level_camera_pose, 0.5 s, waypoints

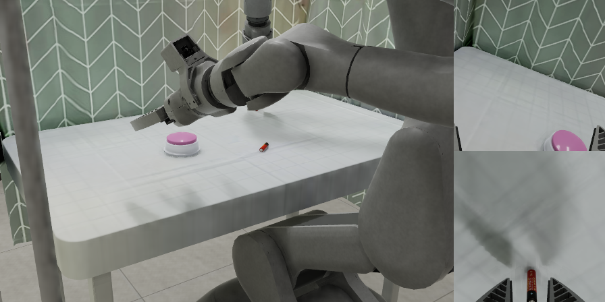R 92 372 1410, 4 93 36, -99 0 11, 32. L -122 268 911, -48 39 78, 73 -32 61, 119. Camera 427, 0 36 93, 100 -1 0
R523593603504593536401500511032 L469567478452539578573468561119

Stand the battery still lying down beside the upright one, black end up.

R523580591500597524401496515040
